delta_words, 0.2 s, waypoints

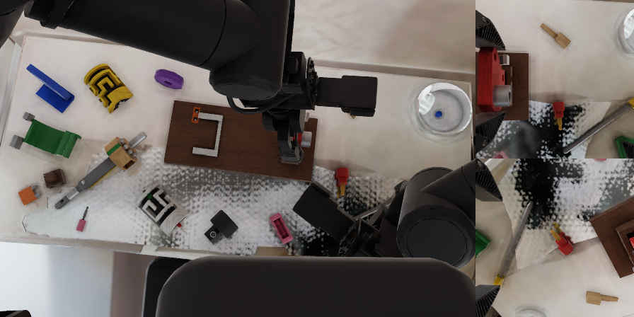R 239 783 76, 28 90 34, 54 -44 72, 101. L 103 775 211, 26 96 -4, -13 -1 -99, 78. Camera 855, 0 98 21, 100 0 0

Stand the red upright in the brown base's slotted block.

R up 1 ccw 1 close 1 L down 3 near 2 tipaway 0 close 42
